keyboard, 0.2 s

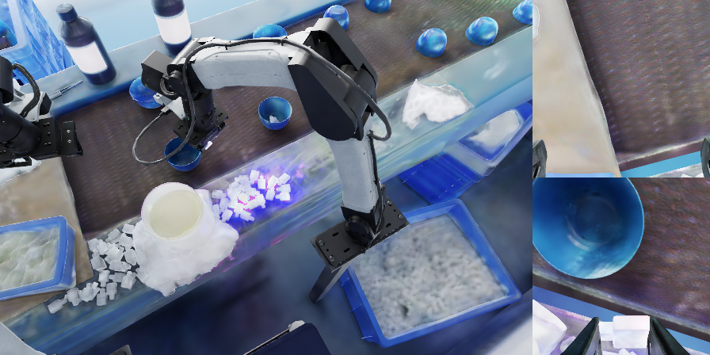R -141 633 442, -9 99 8, 63 -1 78, 30. L -429 574 370, -6 97 24, 97 0 22, 97. Camera 712, 0 87 49, 100 0 0

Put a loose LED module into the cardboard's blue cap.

R> a30 f6 w7 i1 q5 j2 x7
